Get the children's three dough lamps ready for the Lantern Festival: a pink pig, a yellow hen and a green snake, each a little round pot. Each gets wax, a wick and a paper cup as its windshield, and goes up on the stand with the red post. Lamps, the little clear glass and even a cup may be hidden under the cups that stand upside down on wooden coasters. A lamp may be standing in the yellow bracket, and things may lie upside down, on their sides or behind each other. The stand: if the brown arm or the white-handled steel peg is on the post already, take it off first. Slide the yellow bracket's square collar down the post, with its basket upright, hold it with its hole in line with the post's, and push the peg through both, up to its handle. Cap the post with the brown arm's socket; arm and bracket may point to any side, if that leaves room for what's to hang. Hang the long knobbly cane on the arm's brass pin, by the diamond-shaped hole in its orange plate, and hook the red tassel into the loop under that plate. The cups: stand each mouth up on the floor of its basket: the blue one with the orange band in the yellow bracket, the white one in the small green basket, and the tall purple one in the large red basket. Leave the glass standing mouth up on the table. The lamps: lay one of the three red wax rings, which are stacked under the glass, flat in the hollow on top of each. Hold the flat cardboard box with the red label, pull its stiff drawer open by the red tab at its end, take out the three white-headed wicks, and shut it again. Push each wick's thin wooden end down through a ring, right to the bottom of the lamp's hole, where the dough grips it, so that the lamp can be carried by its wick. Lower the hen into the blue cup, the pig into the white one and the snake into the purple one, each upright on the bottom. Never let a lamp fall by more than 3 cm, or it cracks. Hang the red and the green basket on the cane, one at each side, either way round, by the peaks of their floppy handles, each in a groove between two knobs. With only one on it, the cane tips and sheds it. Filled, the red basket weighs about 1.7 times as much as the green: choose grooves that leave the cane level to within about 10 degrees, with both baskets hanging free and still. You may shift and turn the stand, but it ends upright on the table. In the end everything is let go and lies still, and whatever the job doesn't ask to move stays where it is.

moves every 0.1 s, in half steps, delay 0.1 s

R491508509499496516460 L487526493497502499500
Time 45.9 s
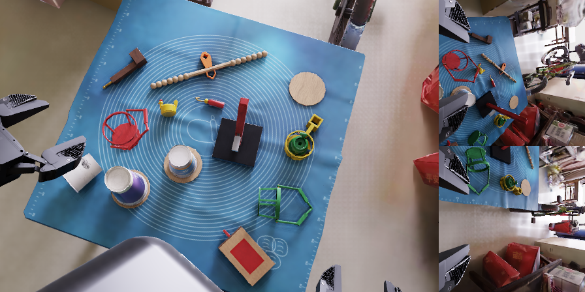C574 R567693248526559576595498469082e521621127 L439660311554560559574500433083e389619192

R481516521499492530460 L474554484496504497500
R485516532499488538460e571540520 L456588471492504497500e473452487
R481520537500486547460e591548528 L449606466489504497500e463452499
R489524535499484546469 L444616461486504498500
R485526537498486548480 L447612462487506497500
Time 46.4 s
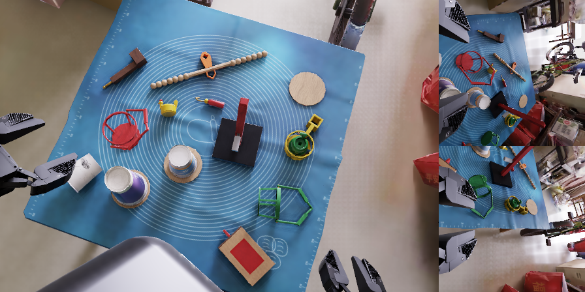C574 R559699254495564576592532478034e533629133 L430677306558561555571495430083e385613191

R487526536498486548490 L449608466491506496500e475500526
R486526539498486548500e578542565 L449608470492504497500e473506534
R485528537498486548500e579536570 L449610466490506498500
R480530535497486551500 L450608467489506497500
R474530536496486554500 L456592475491504496500
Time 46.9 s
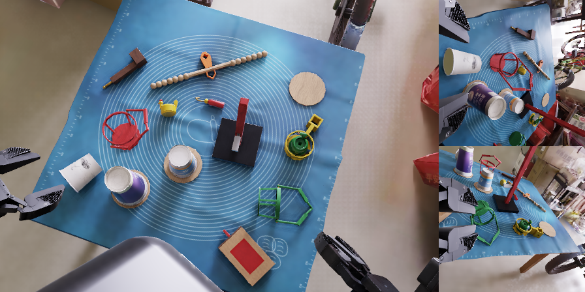C574 R552705263456554572569571489020e551641150 L416705297562563546567487427083e381615197

R476530537497486551500 L463580481494504496500
R476530537497486551500 L473560487
R474532536495484552500 L480544492497502499500e495518530
R476532532495486547500 L492520497e492506520
R480528531497488542500 L498506501
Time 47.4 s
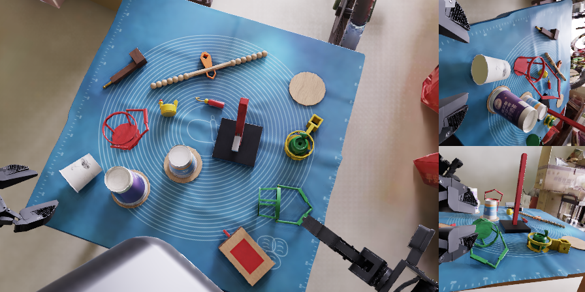C574 R544711272427525563529596495020e565646174 L408721292564564542565483426083e381622204

R482522523498492530500 L504500503
R485516519496494522500
R493510508497496511500
R498504505
hold
